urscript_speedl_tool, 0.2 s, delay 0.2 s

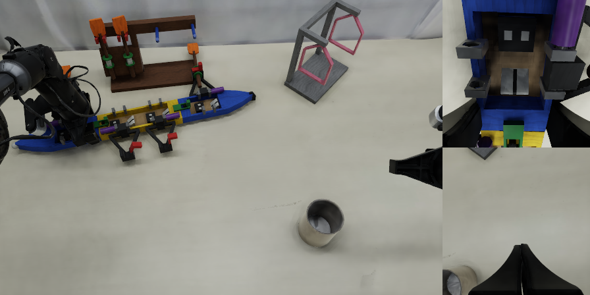R 338 512 287, 0 82 58, 100 1 -1, 0. L -287 685 466, 16 99 5, -28 -1 96, 58. Camera 713, 1 85 52, 100 -2 0

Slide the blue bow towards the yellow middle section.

speedl(in_tool([0.000, 0.000, 0.000, 0.00, 0.00, 0.00]), a=5) # right
rq_move(255) # right
speedl(in_tool([0.004, -0.078, 0.001, 0.00, 0.00, 0.09]), a=5) # left
rq_move(139) # left
